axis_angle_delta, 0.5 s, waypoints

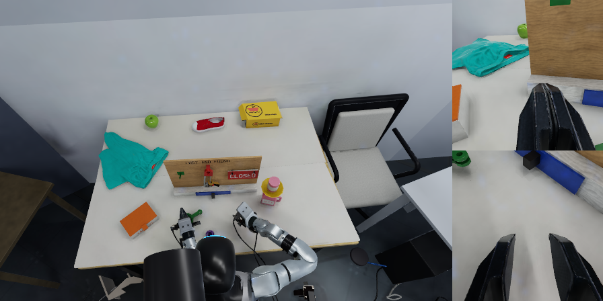R 302 -84 65, 58 57 -58, 71 -71 0, 29. L 312 155 113, 96 27 -3, 27 -96 -6, 0. Camera -82 -23 1177, 55 -2 -84, -5 -100 -1

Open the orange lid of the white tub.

right position: 0.0 0.0 0.0; gripper: 3.0
left position: -7.3 11.9 -6.4; rotation: -0.28 0.25 0.93 21.6
